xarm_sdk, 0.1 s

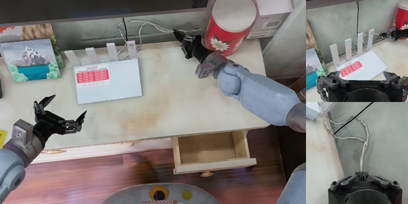R 693 -92 390, 76 55 -33, 55 -28 79, 3. L 401 237 558, 68 -39 -62, -50 -87 0, 103. Camera 122 14 1558, 26 -1 -97, -5 -100 0
right.set_servo_cartesian([693.4, -92.4, 390.3, 112.9, -31.3, 113.4])
right.set_gripper_position(24)
left.set_servo_cartesian([400.9, 237.1, 557.9, 179.9, -51.9, -29.8])
left.set_gripper_position(847)

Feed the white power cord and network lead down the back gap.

right.set_servo_cartesian([693.3, -92.4, 390.4, 112.9, -31.3, 113.4])
right.set_gripper_position(248)
left.set_servo_cartesian([400.7, 236.9, 558.0, 180.1, -52.0, -29.9])
left.set_gripper_position(850)
